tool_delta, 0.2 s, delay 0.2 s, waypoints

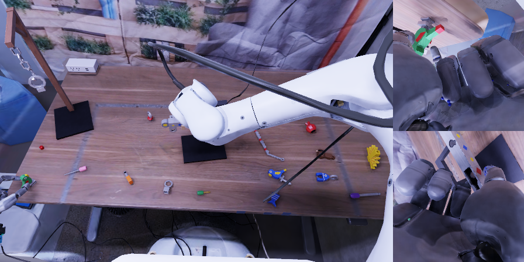R 25 635 498, 51 86 6, 13 -1 -99, 34, tips -51 -142 240, -47 -183 239, -19 -135 143, 4 -133 146, 21 -137 140. L -615 838 371, 36 71 61, -87 1 50, 31, tips -81 146 216, -81 188 217, -35 141 113, -14 141 109, 7 145 107. Camera 881, 0 81 58, 100 0 0

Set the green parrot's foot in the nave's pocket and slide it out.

R500500500500500500502t500500500i500500500 L498500514500500500499i500500500
